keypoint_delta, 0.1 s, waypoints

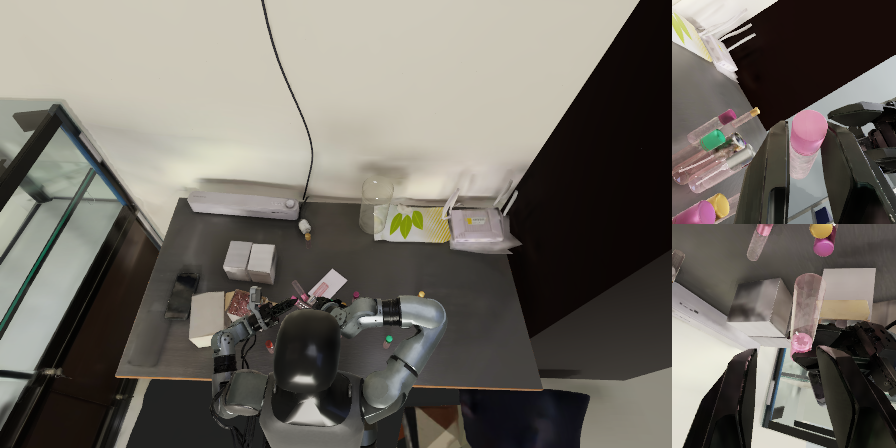R -50 911 353, -48 72 51, -54 22 -81, 31. L -105 939 379, 87 -22 43, 5 -84 -53, 17. Camera 1103, 1 83 56, 100 -1 0

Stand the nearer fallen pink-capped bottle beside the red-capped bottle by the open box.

R502499499501500503496501495 L492494492502525513500500499
